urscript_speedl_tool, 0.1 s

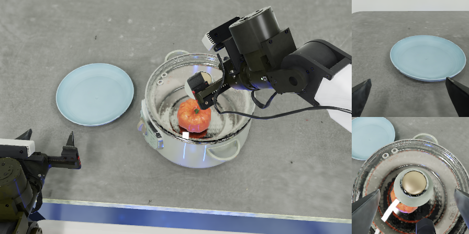R 76 522 422, -39 75 54, 81 -1 59, 88. L -263 656 366, 7 30 95, 100 -1 -7, 88. Camera 753, 1 85 53, 100 -1 0

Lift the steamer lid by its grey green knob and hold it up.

speedl(in_tool([-0.004, 0.004, -0.002, 0.00, 0.00, 0.00]), a=5) # right
rq_move(0) # right
speedl(in_tool([0.000, 0.000, 0.000, 0.00, 0.00, 0.00]), a=5) # left
rq_move(0) # left
